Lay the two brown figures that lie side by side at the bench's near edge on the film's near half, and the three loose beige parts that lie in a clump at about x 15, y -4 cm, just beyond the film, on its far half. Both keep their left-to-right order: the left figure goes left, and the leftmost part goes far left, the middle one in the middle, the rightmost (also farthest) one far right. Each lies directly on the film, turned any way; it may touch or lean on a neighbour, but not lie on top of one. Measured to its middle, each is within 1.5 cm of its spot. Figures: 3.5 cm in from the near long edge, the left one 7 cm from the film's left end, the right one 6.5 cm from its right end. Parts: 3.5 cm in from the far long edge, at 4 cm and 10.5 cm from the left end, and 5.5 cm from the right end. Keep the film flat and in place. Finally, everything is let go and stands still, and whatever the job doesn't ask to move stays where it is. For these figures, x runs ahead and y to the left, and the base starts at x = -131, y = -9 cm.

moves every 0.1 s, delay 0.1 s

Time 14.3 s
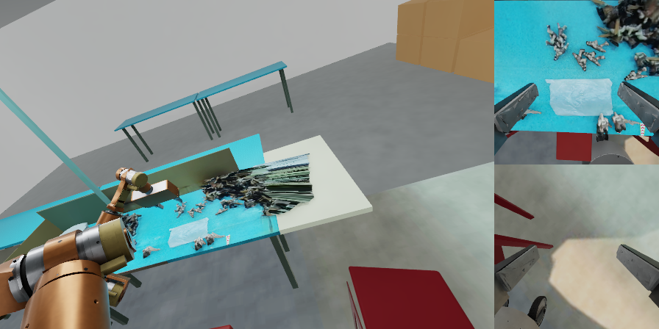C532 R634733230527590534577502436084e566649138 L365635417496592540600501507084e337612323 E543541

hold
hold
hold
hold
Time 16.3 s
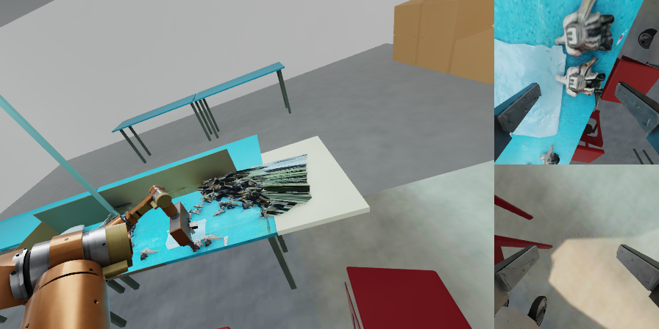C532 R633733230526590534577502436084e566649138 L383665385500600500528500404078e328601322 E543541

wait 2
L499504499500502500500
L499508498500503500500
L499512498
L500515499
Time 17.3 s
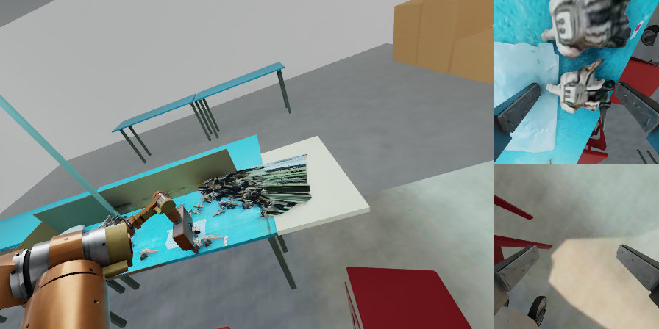C532 R633733230526590534577502436084e566649138 L383672385500600500525500403078e329603320 E543541

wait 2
L500500500500500500495
L500500500500500500495
L500500500500500500493
L500500500500500500493
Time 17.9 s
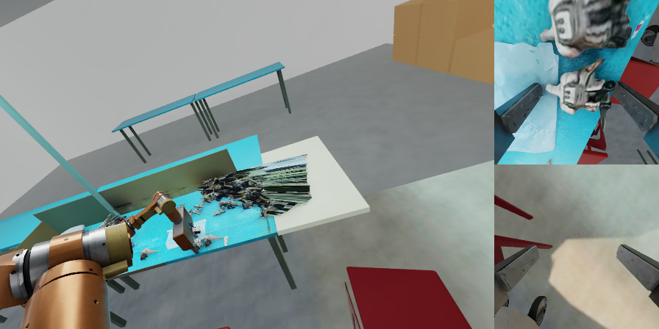C532 R633733230526590534577502436084e566649138 L383672385500600500525500403071e329603320 E543541

L500500500500500500493
L500500500500500500493
L499500500500500500493
L500500500500500500493
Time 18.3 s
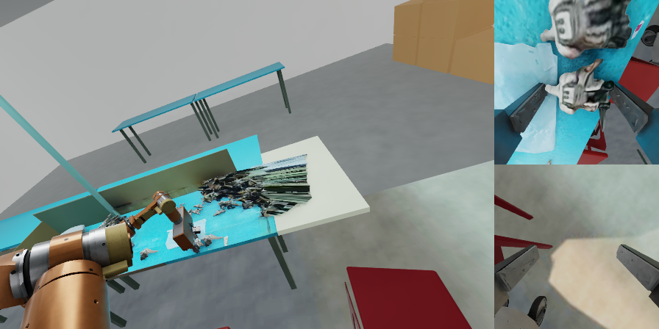C532 R633733230526590534577502436084e566649138 L383672385500600500525500403064e329603320 E543541

L500500500500500500495
L500500500500500500495
L500488500500500500507
L499476500
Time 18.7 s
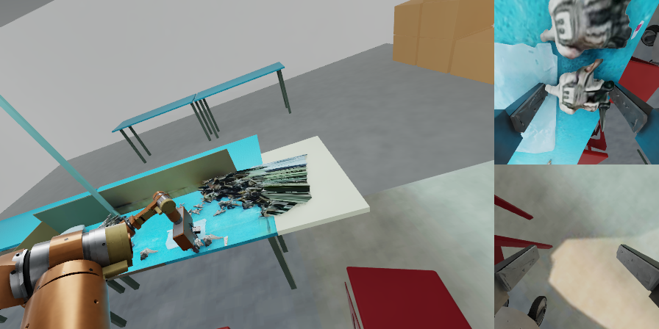C532 R633733230526590534577502436084e566649138 L383671385500600500525500403064e328601321 E543541

L486468506500508500500
L474465512500515500500
L459479518500521501500
L449494522500526501500
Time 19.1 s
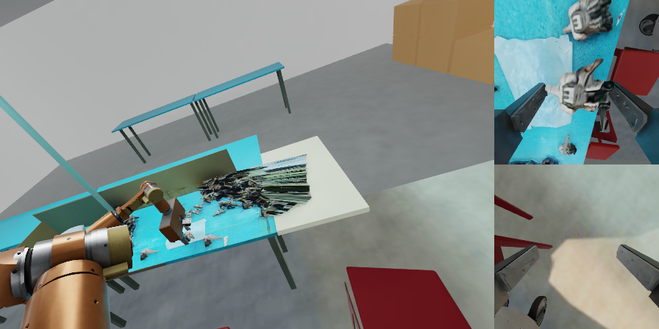C532 R633733230526590534577502436084e566649138 L373658390500600500503500400064e324592322 E543541

L450503522500523500500
L453508519500520500500
L472514511500512500500
L490520504500505501500
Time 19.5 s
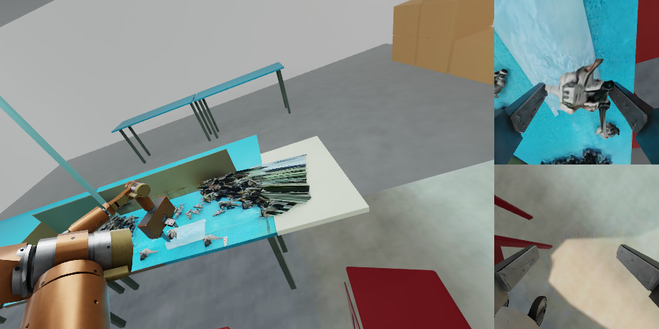C532 R633733230526590534577502436084e566649138 L353661397499600500475500403064e320586321 E543541

L497515501
L499508500
L500504500
hold
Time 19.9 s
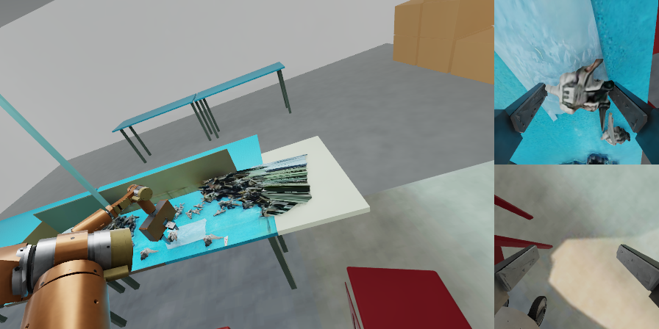C532 R633733230526590534577502436084e566649138 L353665398499600500472500404064e320587321 E543541

hold
hold
L501503500
L501507500
L501509500
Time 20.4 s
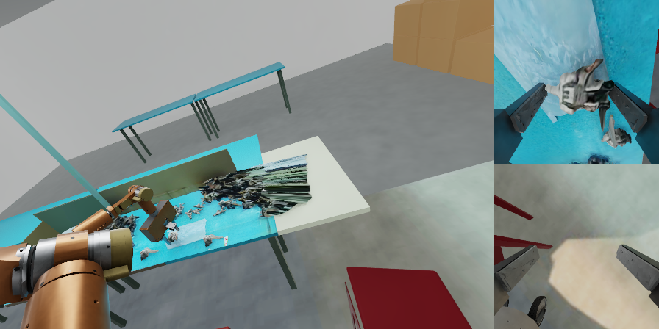C532 R633733230526590534577502436084e566649138 L354667398499600500472500404064e321588321 E543541

L500510500
L500508500
L500506500
L500503500
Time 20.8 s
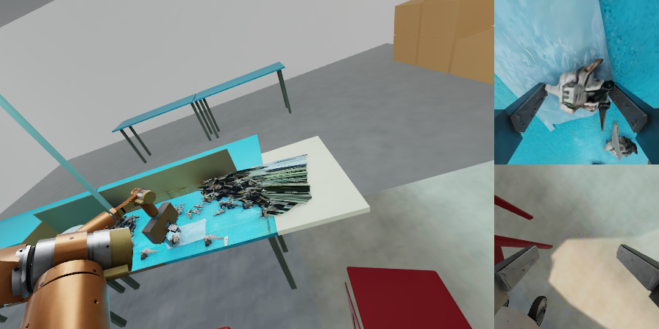C532 R633733230526590534577502436084e566649138 L354670398499600500472500404064e321589321 E543541

hold
hold
hold
L500500500500500500514
L500500500500500500509
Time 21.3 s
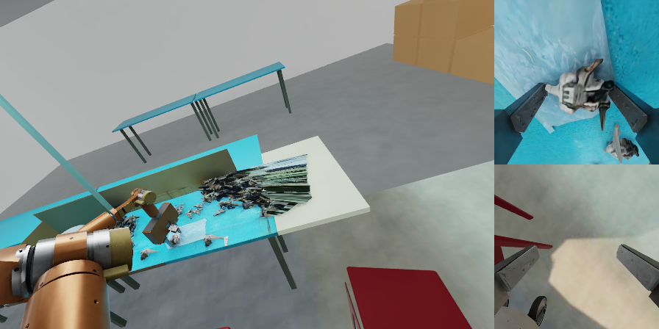C532 R633733230526590534577502436084e566649138 L354671398499600500472500404074e322589321 E543541

hold
hold
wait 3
L501488500
L501475500
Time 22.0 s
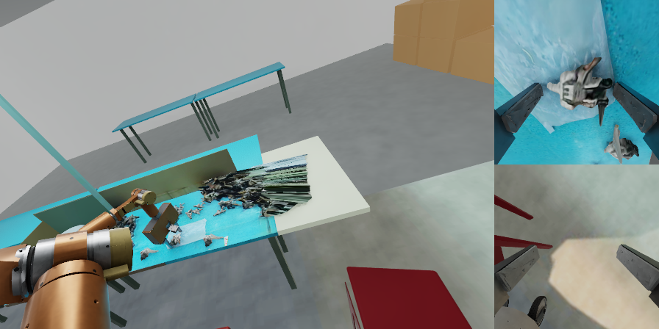C532 R633733230526590534577502436084e566649138 L354669398499600500472500404074e321589321 E543541

L507473498500482500500
L513474497500465500500
L519483496500461500500
L523492496500460500500
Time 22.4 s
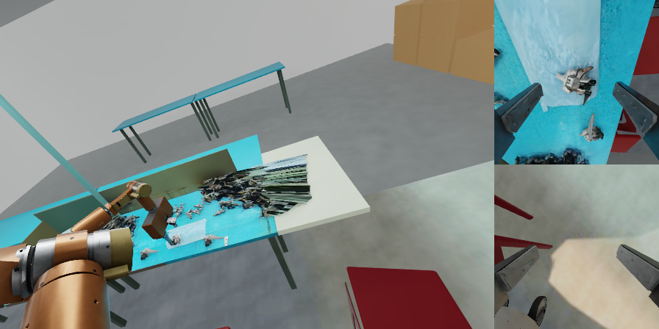C532 R633733230526590534577502436084e566649138 L359659396499600500515500401074e322590321 E543541

L524497496501460499500
L523499496501459499500
L523500496500459500500
L522500497500459500500
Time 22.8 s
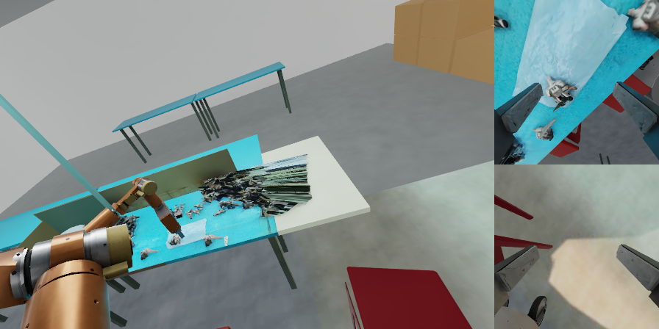C532 R633733230526590534577502436084e566649138 L369658395499600501572501430074e327599323 E543541

L523500497500459499500
L522500496500459499500
L523500496501459500500
L524500497501459500500
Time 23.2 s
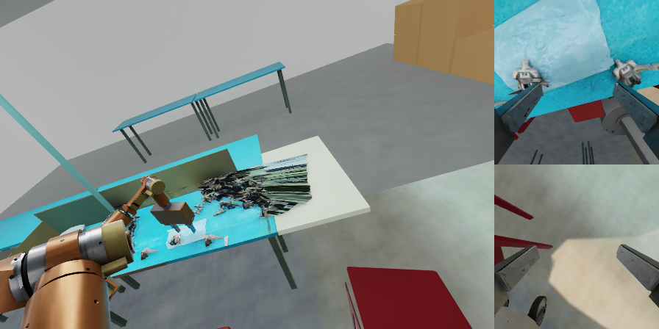C532 R633733230526590534577502436084e566649138 L378658393499600501599501489074e336609325 E543541

L525500496500460499500
L525501496500460499500
L526503496500462499500
L526505496500464499500
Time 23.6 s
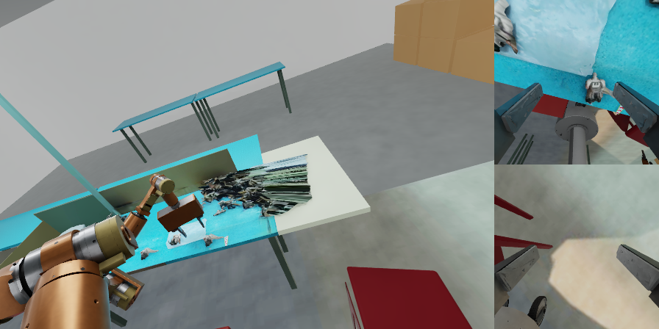C532 R633733230526590534577502436084e566649138 L389658391499600501587500549074e347620327 E543541

L518511497500475500500
L510516498500487500500
L504512499500494500500
L501508500
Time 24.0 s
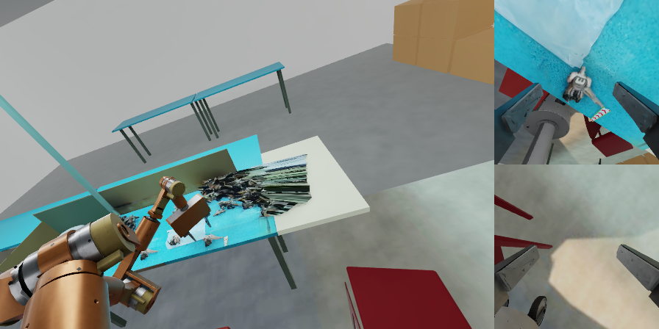C532 R633733230526590534577502436084e566649138 L394663390499600500572501569074e355628326 E543541

L500504500
hold
hold
hold
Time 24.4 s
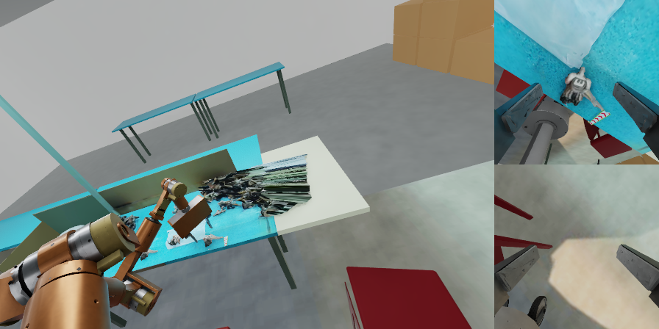C532 R633733230526590534577502436084e566649138 L394664390499600500572500570074e355628325 E543541

L500503500500500500475
L500507500500499500475
L500514500500499500492
L500520500
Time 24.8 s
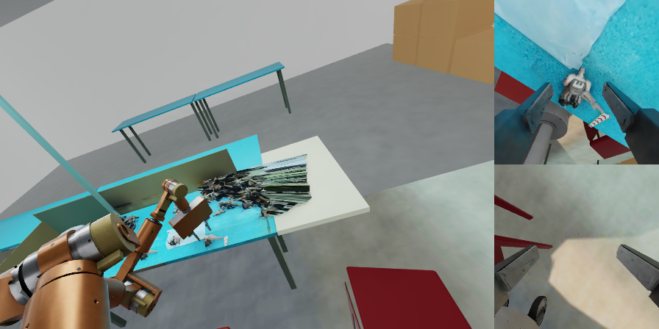C532 R633733230526590534577502436084e566649138 L394667391499600501571500570050e355629324 E543541

L500515499
L500508499
L500503500
hold
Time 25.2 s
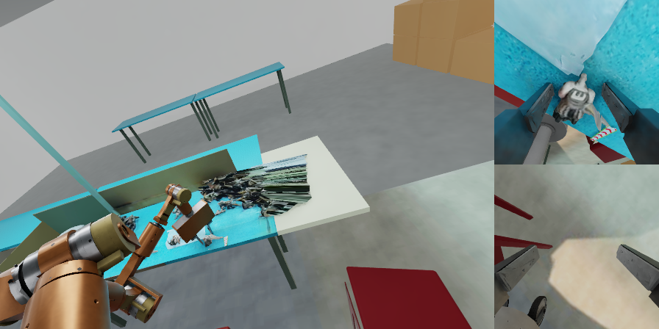C532 R633733230526590534577502436084e566649138 L394672390499600501571500570050e356630322 E543541

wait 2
L500500500500501500495
L500500500500501500495
L500500500500500500493
L500500500500500500493
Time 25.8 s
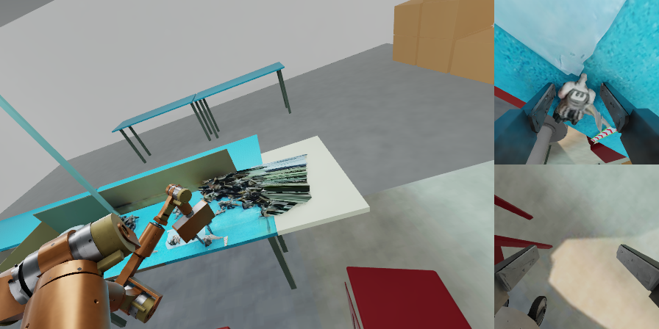C532 R633733230526590534577502436084e566649138 L394672390499600501572500570042e356630322 E543541

L500500500500500500493
L500500500500500500493
L500500500500500500493
L500500500500500500495
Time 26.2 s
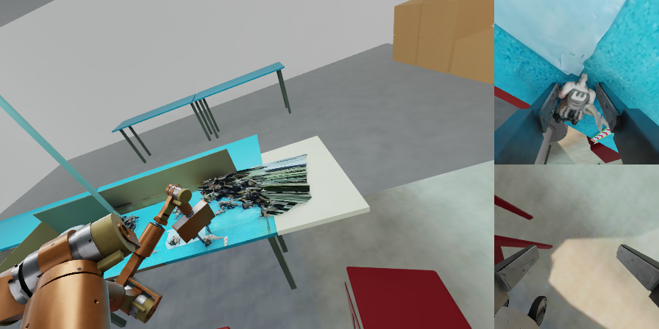C532 R633733230526590534577502436084e566649138 L394672390499600501572500570037e356630322 E543541

L500500500500500500495
L500489500500500500507
L500478500
L489470503500493500500
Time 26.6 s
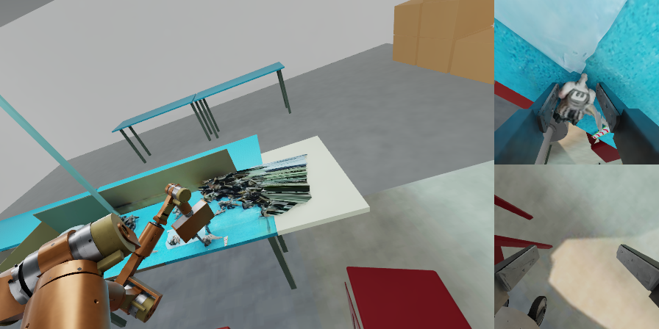C532 R633733230526590534577502436084e566649138 L394668390499600500572501570037e355629323 E543541

L479465507500486500500
L464478512501479500500
L453493516501474500500
L454503514500476500500
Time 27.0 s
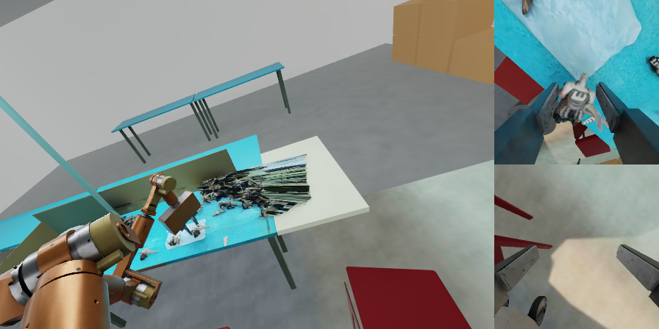C532 R633733230526590534577502436084e566649138 L380658395500600501548500588037e354627326 E543541

L458509513500479500500
L476515507500488500500
L492519502500495500500
L498514501
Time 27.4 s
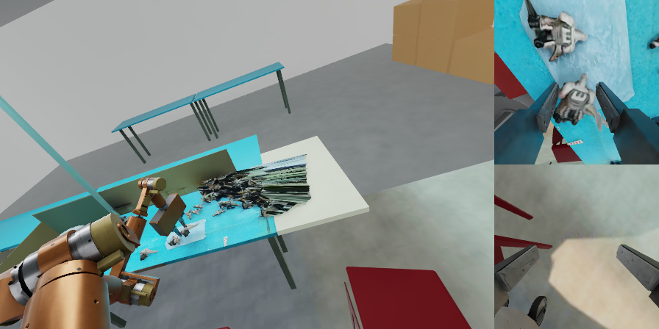C532 R633733230526590534577502436084e566649138 L368664399499600501529499596037e353627324 E543541

L499508500
L500503500
hold
hold
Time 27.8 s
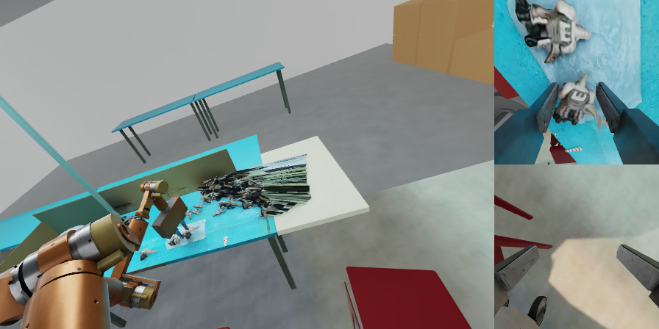C532 R633733230526590534577502436084e566649138 L368666399499600501528500596037e353628323 E543541

hold
L499504500
L499507499
L500508499
L500509500
L500508500
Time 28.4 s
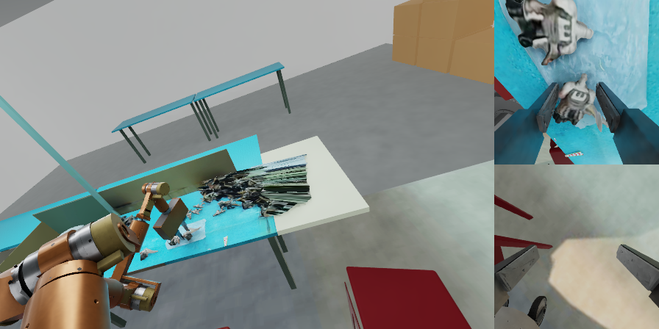C532 R633733230526590534577502436084e566649138 L368669399499600501528499596037e353629322 E543541

L500506500
L500503500
hold
hold
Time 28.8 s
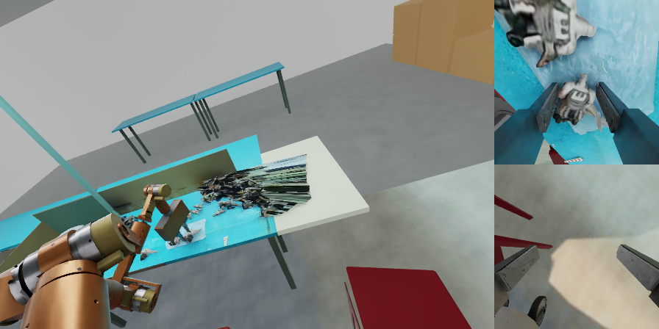C532 R633733230526590534577502436084e566649138 L368670399499600501528500596037e354629321 E543541

hold
L500500499500501500514
L500500500500501500509
hold
hold
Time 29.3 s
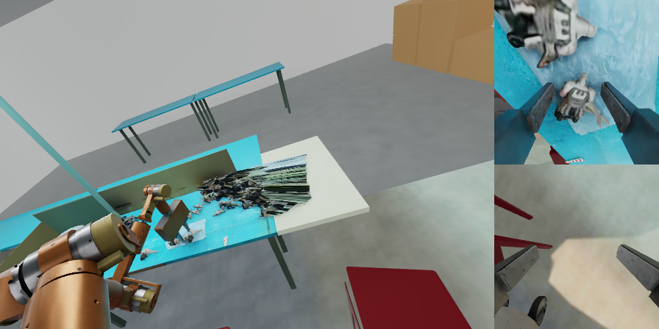C532 R633733230526590534577502436084e566649138 L368671398499600501528500596047e354629321 E543541

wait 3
L500488500
L500476500
L499471515500514500500
L497469529500529500500
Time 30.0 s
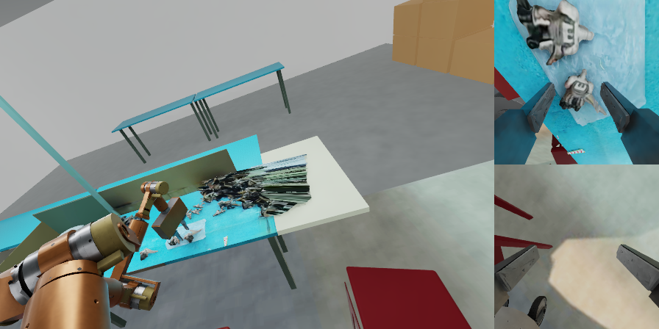C532 R633733230526590534577502436084e566649138 L367663400499600500538501593047e351625326 E543541

L495480540500536500500
L496494545500539500500
L496501545501537501500
L496506543501533501500
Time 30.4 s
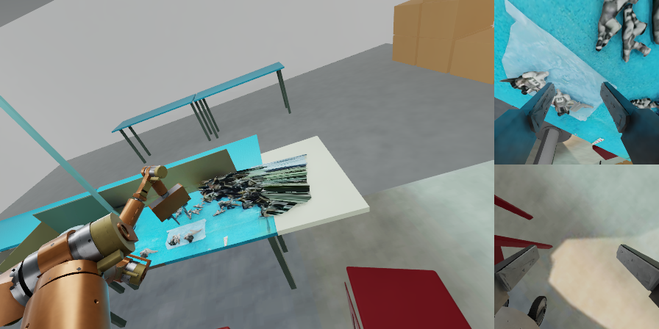C532 R633733230526590534577502436084e566649138 L366659418499600500582501557047e347613339 E543541

L497512527500521500500
L499518511500510500500
L500514503500504500500
L500508500
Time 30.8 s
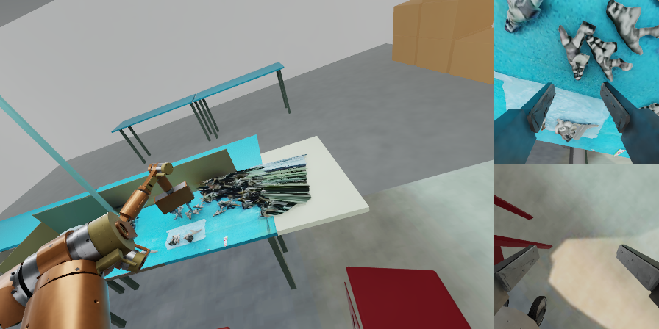C532 R633733230526590534577502436084e566649138 L365665426499600501593501538047e347608345 E543541

L500503500
hold
hold
hold
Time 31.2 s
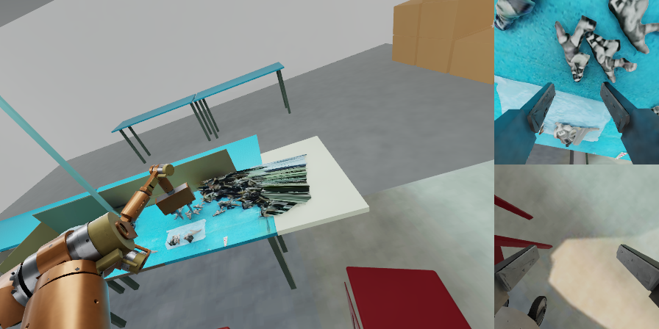C532 R633733230526590534577502436084e566649138 L365665425499600500593501538047e347609345 E543541

L500500500500500500478
L500500500500500500478
L500500500500500500493
hold
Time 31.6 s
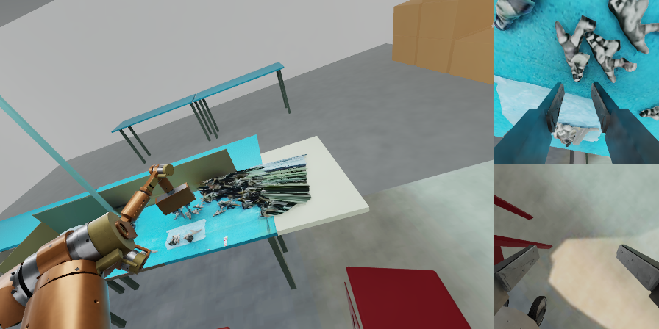C532 R633733230526590534577502436084e566649138 L365665425499600500593501538026e347609345 E543541

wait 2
L500504501500499500500
L500508501500498500500
L500512500
L500516500
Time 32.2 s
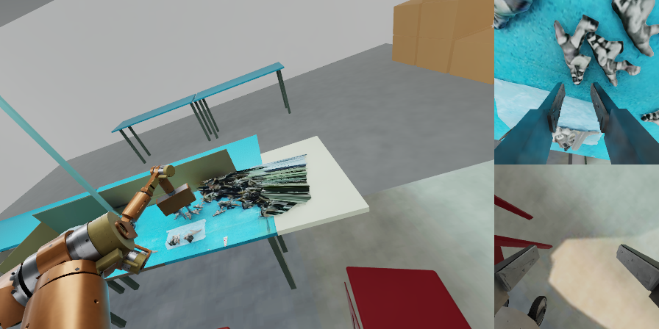C532 R633733230526590534577502436084e566649138 L365668426499600501592501540026e348610345 E543541

L500513500
L500508500
L500503500
hold
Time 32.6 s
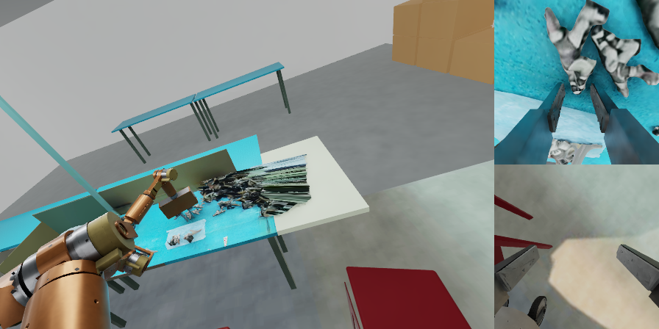C532 R633733230526590534577502436084e566649138 L365672426499600500592501540026e349611344 E543541

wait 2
L500500500500500500495
L500500500500500500495
L500500500500500500493
L500500500500500500493
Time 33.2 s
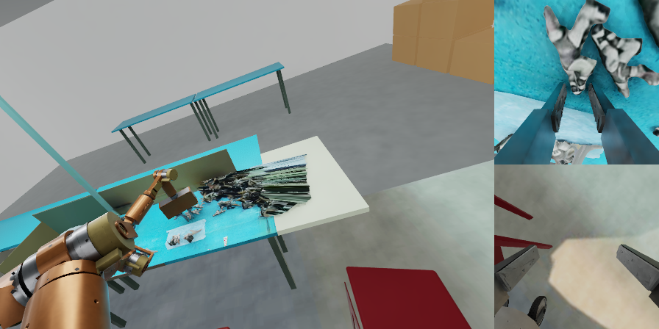C532 R633733230526590534577502436084e566649138 L365672426499600500592501540019e349611344 E543541

L500500500500500500493
L500500500500500500493
L500500500500500500495
L500500500500500500495
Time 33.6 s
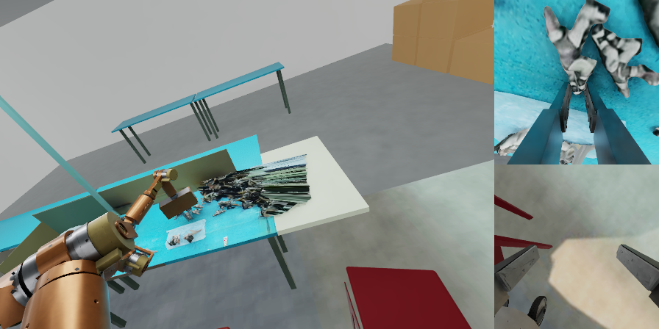C532 R633733230526590534577502436084e566649138 L365672426499600500592501540013e349611344 E543541

L500500500500500500495
L500500500500500500495
L500489500500500500507
L500478500
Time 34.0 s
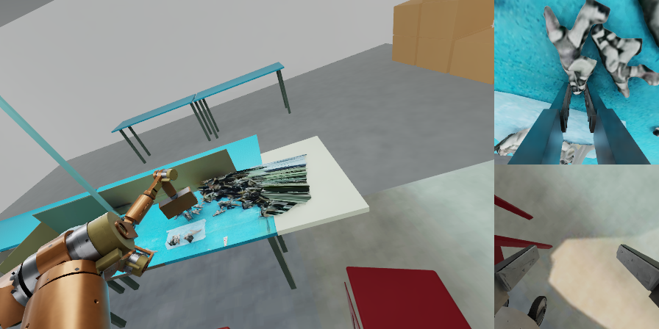C532 R633733230526590534577502436084e566649138 L366671425499600500592501539013e347610344 E543541

L493470493500511500500
L486464487500522500500
L475477478500530500500
L468491471500536500500
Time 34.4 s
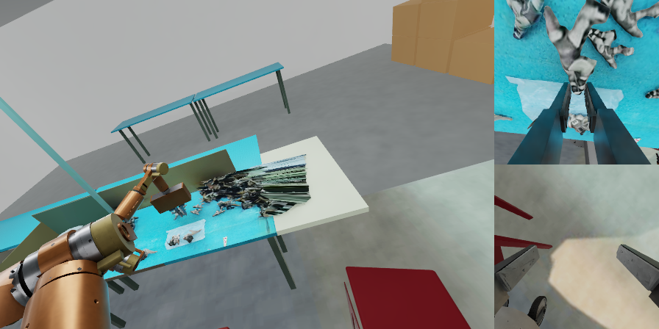C532 R633733230526590534577502436084e566649138 L360658421500600502600500510013e340605340 E543541

L466498469500536501500
L465501468500536501500
L467504470500533501500
L469506470499529501500
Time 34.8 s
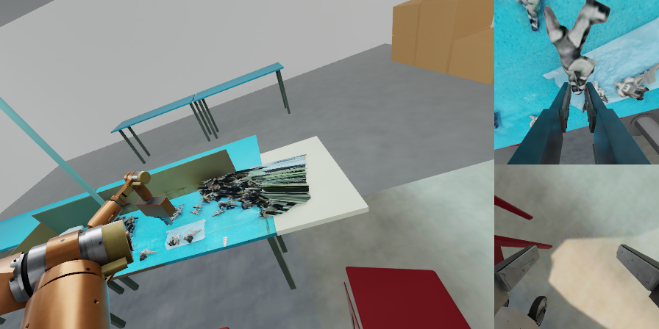C532 R633733230526590534577502436084e566649138 L346658408499600501590501455013e329599327 E543541

L480512480499518500500
L489518491500508500500
L497513497500503500500
L500507499
